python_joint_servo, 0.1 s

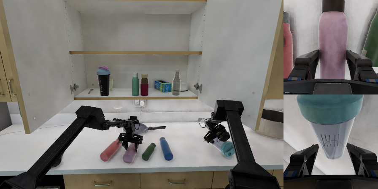R joints -18 64 -36 -36 37 170, 607 -570 55, 32 -49 -81, -18 81 -56, 67. L joints -26 65 -44 3 51 -9, 559 18 40, 24 -9 -97, -33 -94 1, 58. Camera -286 13 627, 96 -7 -25, -7 -100 0
right.servo_j([-0.307, 1.113, -0.621, -0.635, 0.648, 2.968])
right.gripper.move(0.067)
left.servo_j([-0.460, 1.139, -0.759, 0.051, 0.896, -0.154])
left.gripper.move(0.058)

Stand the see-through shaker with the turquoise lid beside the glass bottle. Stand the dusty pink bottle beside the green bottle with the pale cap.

right.servo_j([-0.280, 1.023, -0.563, -0.631, 0.679, 2.933])
right.gripper.move(0.047)
left.servo_j([-0.462, 1.092, -0.745, 0.050, 0.929, -0.153])
left.gripper.move(0.046)
